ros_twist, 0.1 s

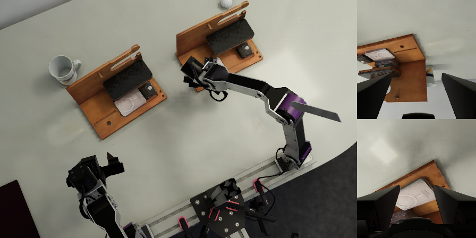R 375 -160 47, 30 -18 -94, 52 86 0, 60. L 266 289 171, 69 -13 -71, 18 98 0, 76. Camera -22 148 1407, 23 -11 -97, -44 -90 0

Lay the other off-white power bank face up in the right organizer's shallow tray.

right_twist: {linear: {x: -0.006, y: -0.012, z: -0.031}, angular: {x: 0.02, y: -0.01, z: -0.11}}
right_gripper: {position: 0.060}
left_twist: {linear: {x: 0.000, y: 0.000, z: 0.000}, angular: {x: 0.00, y: 0.00, z: 0.00}}
left_gripper: {position: 0.075}
